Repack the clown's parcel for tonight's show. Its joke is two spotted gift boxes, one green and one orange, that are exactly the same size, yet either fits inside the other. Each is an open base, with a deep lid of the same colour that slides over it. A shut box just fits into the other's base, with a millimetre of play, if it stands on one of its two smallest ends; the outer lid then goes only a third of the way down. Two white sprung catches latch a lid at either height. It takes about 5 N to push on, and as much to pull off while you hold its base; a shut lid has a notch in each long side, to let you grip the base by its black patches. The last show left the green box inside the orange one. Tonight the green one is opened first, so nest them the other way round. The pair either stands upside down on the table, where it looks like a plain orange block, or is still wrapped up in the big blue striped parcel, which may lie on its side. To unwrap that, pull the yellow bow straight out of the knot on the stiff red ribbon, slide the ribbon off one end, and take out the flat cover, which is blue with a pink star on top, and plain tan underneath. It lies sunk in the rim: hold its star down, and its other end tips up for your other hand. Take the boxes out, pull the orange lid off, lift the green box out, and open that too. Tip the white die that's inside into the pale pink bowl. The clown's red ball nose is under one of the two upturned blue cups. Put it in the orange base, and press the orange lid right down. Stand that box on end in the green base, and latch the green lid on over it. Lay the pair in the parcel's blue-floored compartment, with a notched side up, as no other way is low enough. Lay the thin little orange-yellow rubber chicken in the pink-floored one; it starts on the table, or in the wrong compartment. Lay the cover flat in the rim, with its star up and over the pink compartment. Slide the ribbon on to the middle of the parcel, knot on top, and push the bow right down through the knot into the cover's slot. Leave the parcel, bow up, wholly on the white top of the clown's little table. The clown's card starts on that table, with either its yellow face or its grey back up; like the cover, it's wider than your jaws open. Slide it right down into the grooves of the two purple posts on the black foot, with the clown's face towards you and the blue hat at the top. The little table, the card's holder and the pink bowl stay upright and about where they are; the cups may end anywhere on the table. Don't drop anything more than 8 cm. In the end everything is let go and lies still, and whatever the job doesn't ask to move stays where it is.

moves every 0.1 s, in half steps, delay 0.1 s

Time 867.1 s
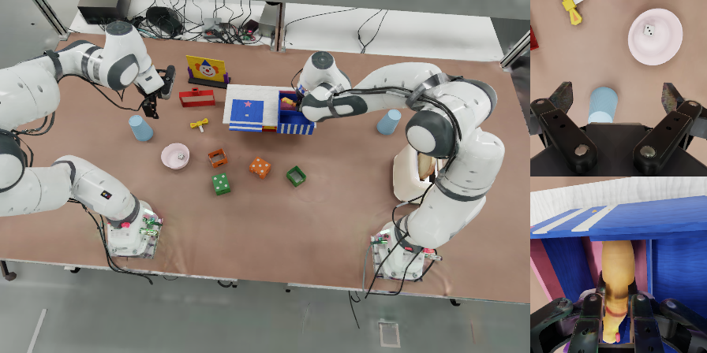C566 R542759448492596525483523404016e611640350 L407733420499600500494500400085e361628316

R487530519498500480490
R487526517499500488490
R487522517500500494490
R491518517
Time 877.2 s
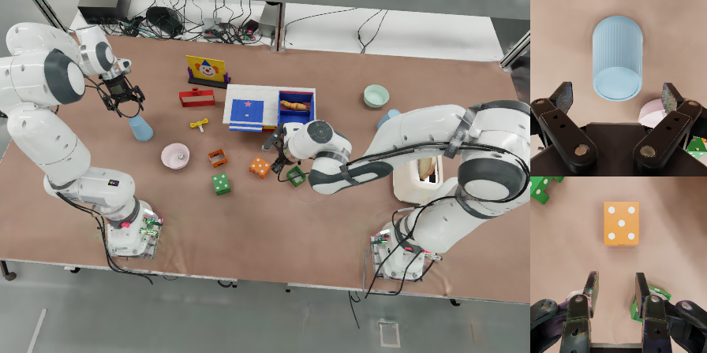C566 R518755376472594519556500583034e620628322 L367766437514593467592500538085e374631364

R502496502
R502498502
R502496502
R502496502 L502512496
R502496502 L503524492
R502496502 L503534490
R502496502 L505544486
R502498502 L505548486
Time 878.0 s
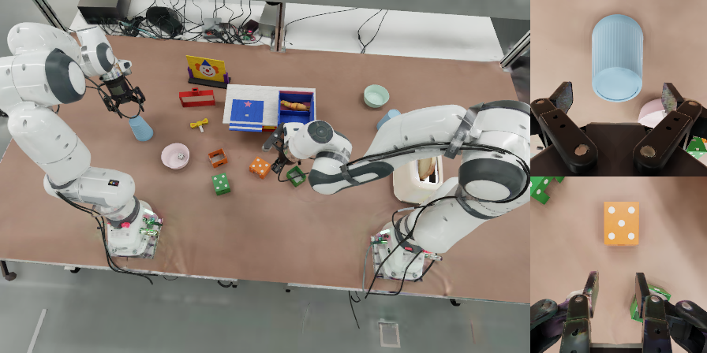C566 R518755376472594519556500583034e621627322 L367767436514593466592500539085e374631365

R502498502 L503546488
L503538488
L501528492
L501524492506502500500
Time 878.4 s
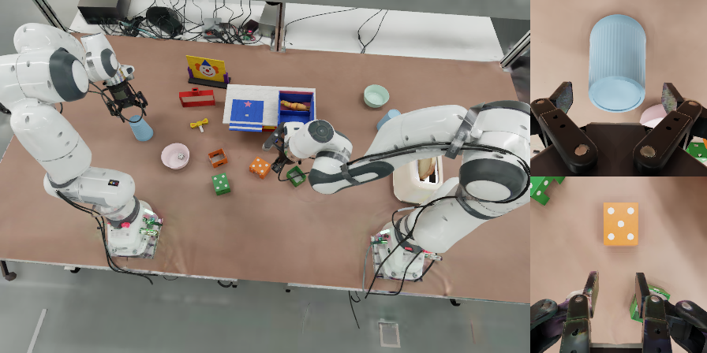C566 R518754377472594519556500583034e621627322 L368772434514593466592501539085e375632367

L502524494506502500500
L501526492506504500500
L501528490
L501524492
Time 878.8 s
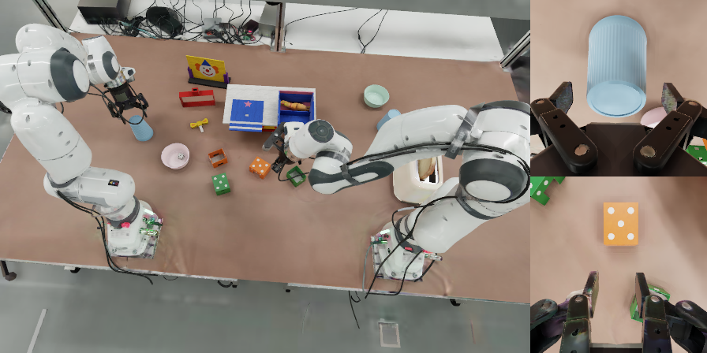C566 R518754377472594519556500583034e621627322 L368774434514593466592501540085e375633367

L500520494
L500514496
L500512496
L500510498
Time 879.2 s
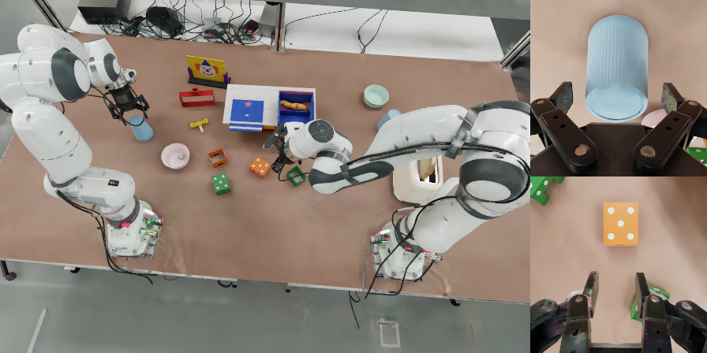C566 R518754377472594519556500583034e621627322 L368776433514593466592501540085e375633368

L500510498
L500510498
L500510498
L500510498
L500510496
L500506494
L500502496
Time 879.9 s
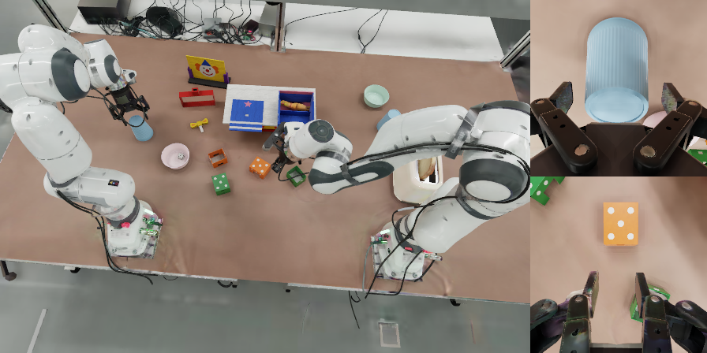C566 R518754377472594519556500583034e621627322 L368777433513594467592500539085e375633368

hold
hold
hold
L500498500500500500460
L500498500500500500460
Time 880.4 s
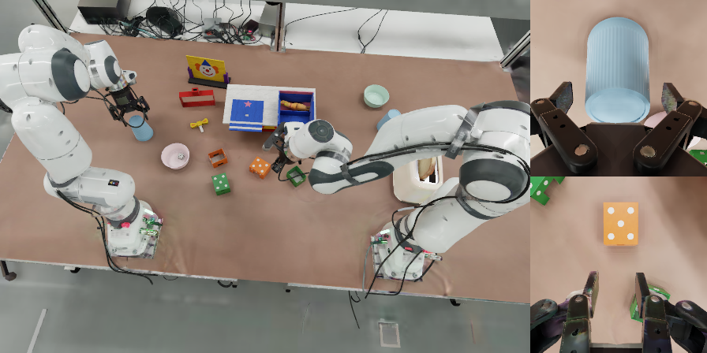C566 R518754377472594519556500583034e621627322 L368777433513594468592500538085e375633368

L500498500500500500460
L500498500500500500460
L500498500500500500460
L500498500500500500460
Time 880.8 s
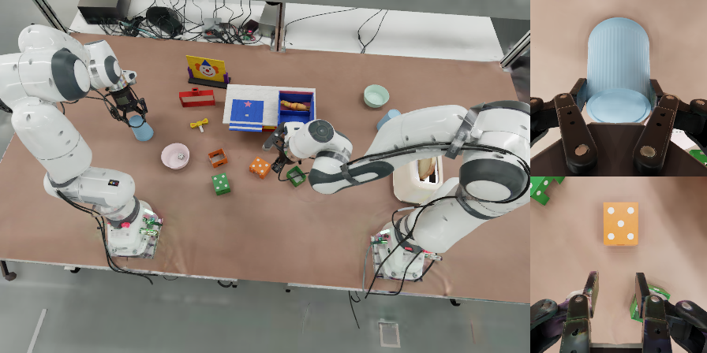C566 R518754377472594519556500583034e621627322 L368777433513594468592500538060e375633368

L500498500500500500460
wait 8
L500460500
L500424500
L485394509500504500490
L465376519500508502490
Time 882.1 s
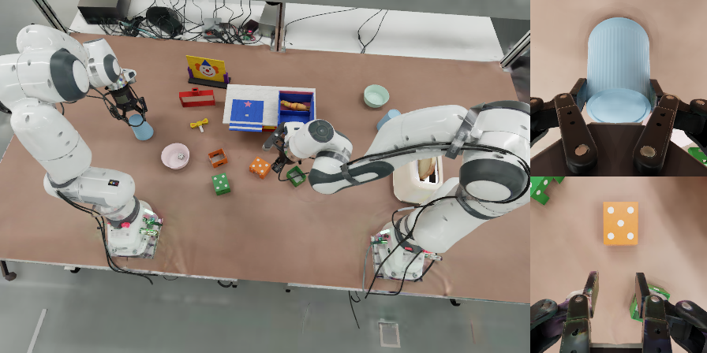C566 R518754377472594519556500583034e621627322 L369774434514594468593499538060e375632366

L436406529500514504490
L417446538500518504490
L405486543498522504490
L424504532494518506490
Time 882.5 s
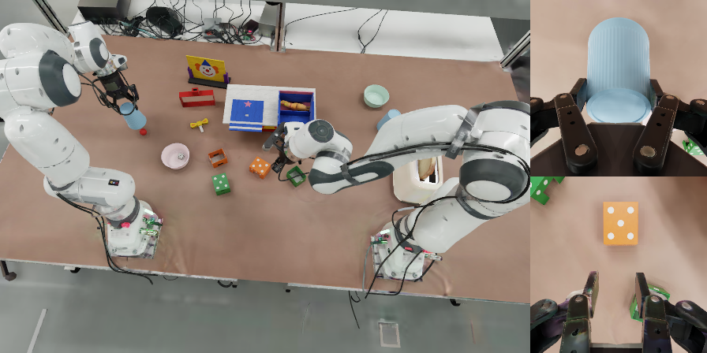C566 R518754377472594519556500583034e621627322 L363761439514594470594496533060e373630361

L423516538492518507490
L419522544490520507490
L408524553490524507490
L421518542491518509490
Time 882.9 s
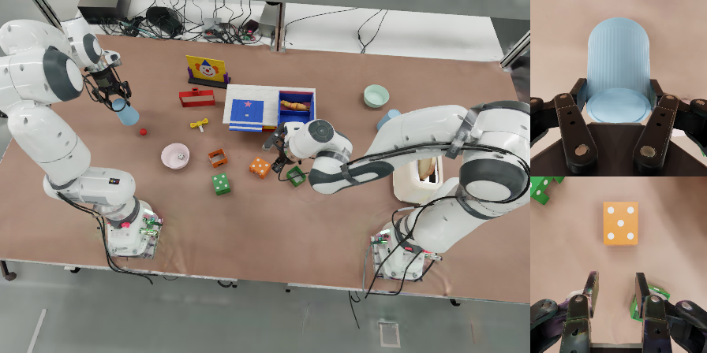C566 R518754377472594519556500583034e621627322 L354762444512595470597495525060e372632366

L425530540491516509490
L432538535492516507490
L434542533492516507490
L446534524492512507490
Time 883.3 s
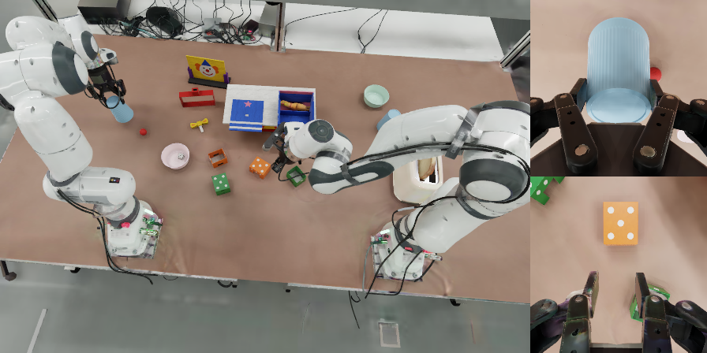C566 R518754377472594519556500583034e621627322 L346765449509595469598496518060e371636373

L459538519492508507490
L471538512494506506490
L477538510494504506490
L479536510496504506490
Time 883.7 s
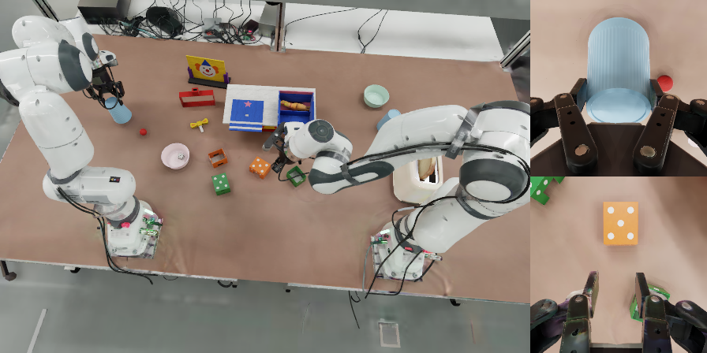C566 R518754377472594519556500583034e621627322 L343770451508594467599497515060e370639378

L481534509496504506490
L483528509498504506490
L483526509498504504490
L485526509
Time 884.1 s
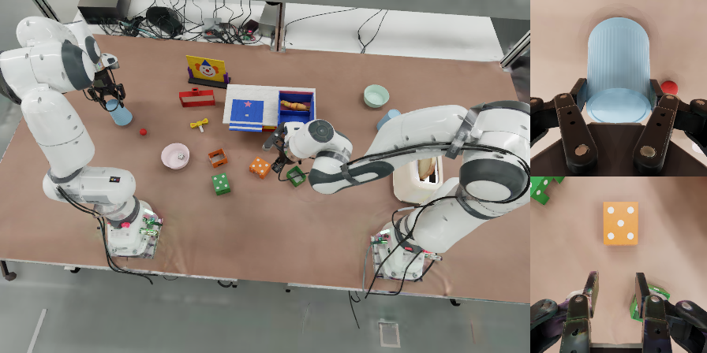C566 R518754377472594519556500583034e621627322 L342773451507594467599498514060e370640380

L486528507
L486526507
L488522507
L488518507
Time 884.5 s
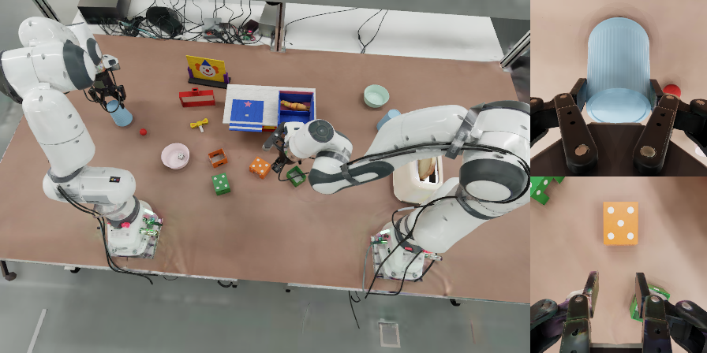C566 R518754377472594519556500583034e621627322 L342775451507594467599498514060e371641382

L488514507
L488512507
L488510507
L490508507
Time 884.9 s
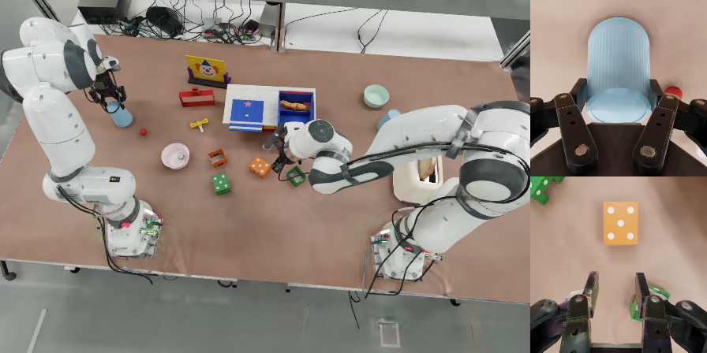C566 R518754377472594519556500583034e621627322 L341776451506594467599498514060e370642382

L492504505
L494500502
L496500500
L496500498
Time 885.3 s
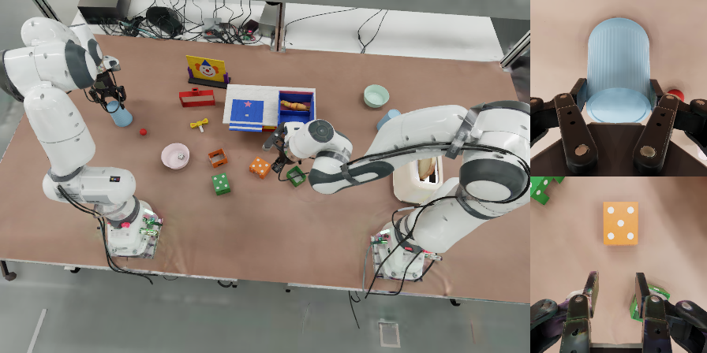C566 R518754377472594519556500583034e621627322 L341777452506594467599498513060e370643383

L496500498
L496500498
L496500498
L496500498
L496500498
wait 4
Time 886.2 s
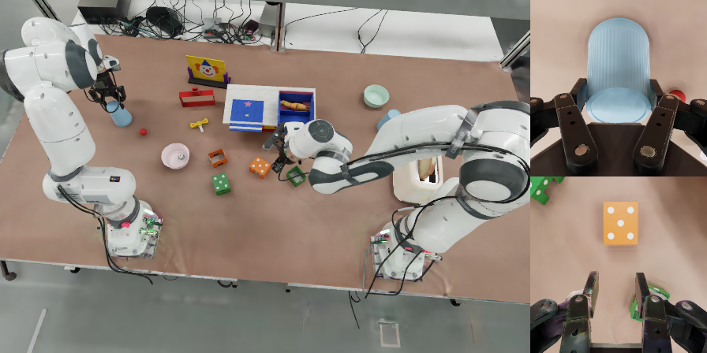C566 R518754377472594519556500583034e621627322 L340777452505594466599499512060e370643384

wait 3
L502500498498498502525
L502500498498498502525
L502500498498498502525
L502498498500498500520
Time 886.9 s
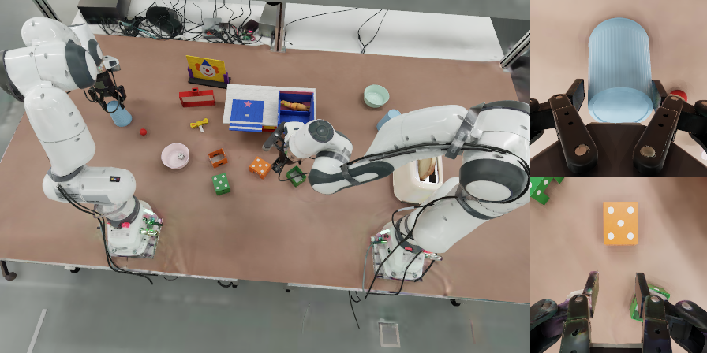C566 R518754377472594519556500583034e621627322 L340777452505594466599499512071e370643384

L504498500500498500508
L504496500
L504496500
L504496500
L504496500
L504496500
L504496500
L504496500
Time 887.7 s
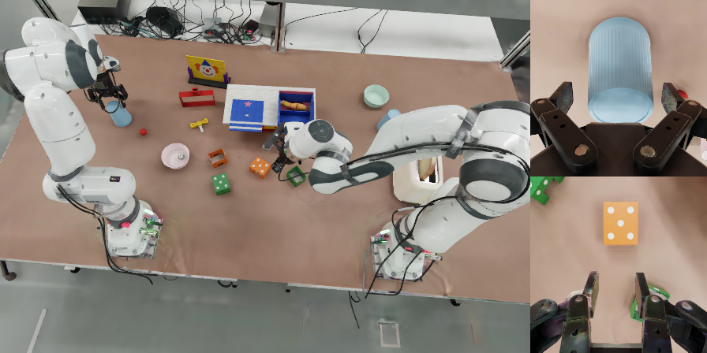C566 R518754377472594519556500583034e621627322 L340778452505594466599500512085e370643384

L504496500
L504496500
L503468510
L501438518
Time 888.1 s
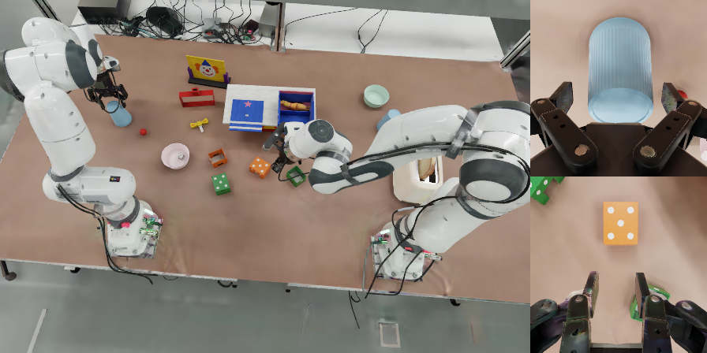C566 R518754377472594519556500583034e621627322 L340777452505594466599500513085e370643384

L526408502508504499500
L549388482516508499500
L571408453524512500500
L587436425526514500500
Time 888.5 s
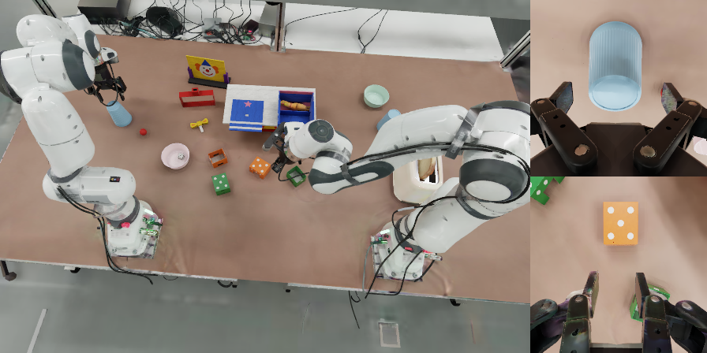C566 R518754377472594519556500583034e621627322 L342768456504595469599499511085e371640379

L594466411530516500500
L574488418524514498500
L568510423524512500500
L565526429524512500500
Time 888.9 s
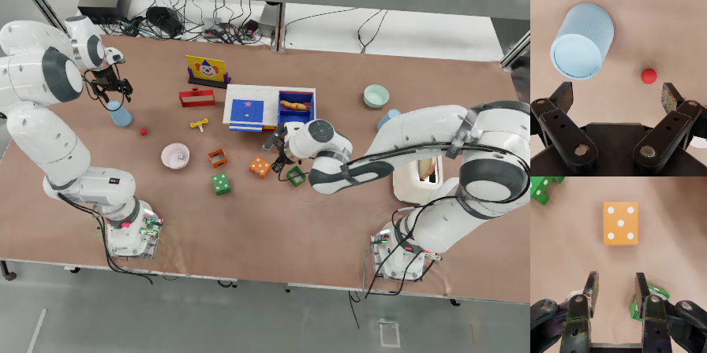C566 R518754377472594519556500583034e621627322 L353762448502598480600498504085e372631363

L569540431526514502500
L560532439520512500500
L554538444518510501500
L545540452518508501500
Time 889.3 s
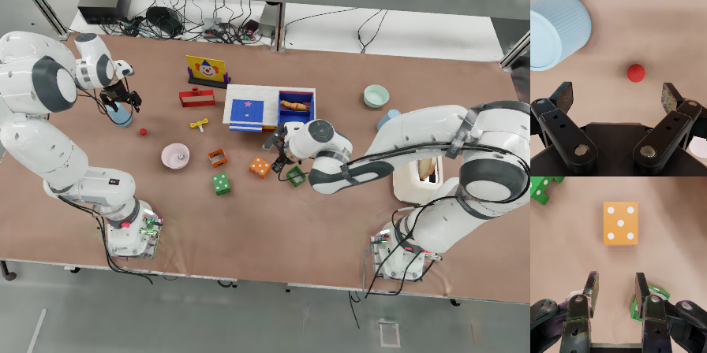C566 R518754377472594519556500583034e621627322 L361768441501599490600499499085e373628355

L539542459518508501500
L535540461514508501500
L528534468510506501500
L518528479508504501500
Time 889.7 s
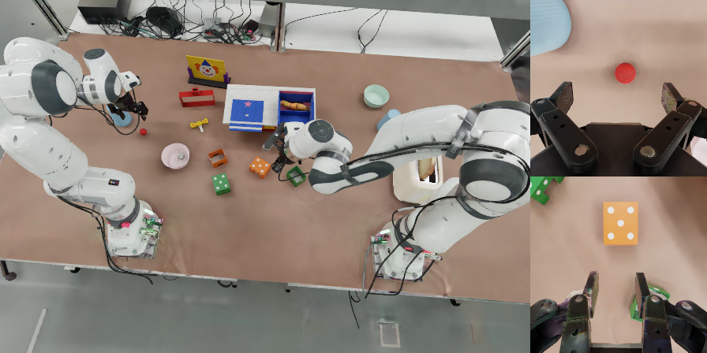C566 R518754377472594519556500583034e621627322 L366776436500600496600500495085e374628354

L511526487506502500500
L507526491
L508528493
L508530493
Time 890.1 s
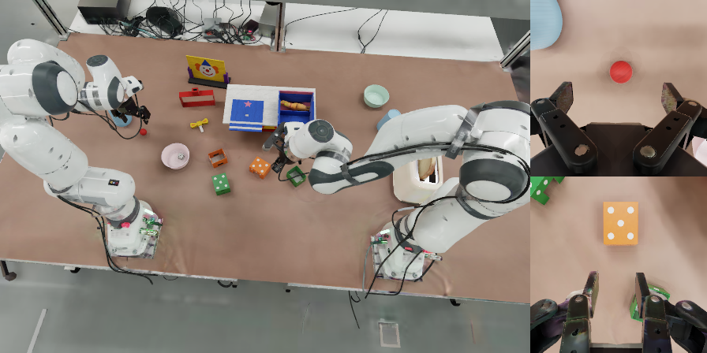C566 R518754377472594519556500583034e621627322 L367778434500600498600500494085e374628355

L510530495
L510530495
L510526495
L510520495
